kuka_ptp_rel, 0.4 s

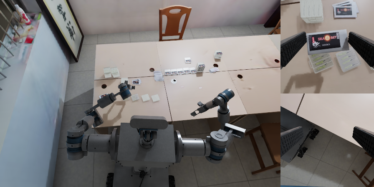R joints 142 -47 -94 -117 70 141 2, 341 -411 195, 22 4 -97, 57 -82 9, 93. L joints -125 -89 148 -95 -6 95 -57, 600 162 98, 50 -4 -87, -4 -100 2, 82. Camera -183 37 1388, 49 0 -87, 4 -100 2

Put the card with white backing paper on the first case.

L: PTP_REL {A1 7.48, A2 3.62, A3 0.56, A4 -8.39, A5 4.41, A6 1.25, A7 -0.46}
L: GRIP(79.2)
